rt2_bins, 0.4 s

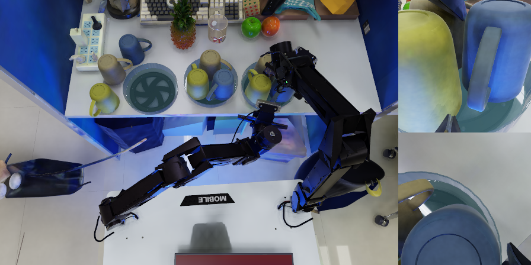R 413 -310 103, 37 -37 -85, -71 -70 0, 87. L 343 -231 54, 91 -32 -25, -32 -95 3, 0. Camera -35 27 925, 32 -2 -95, -7 -100 0

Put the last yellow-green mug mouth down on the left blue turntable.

0 121 139 159 123 122 139 0 122 132 152 132 131 129 255
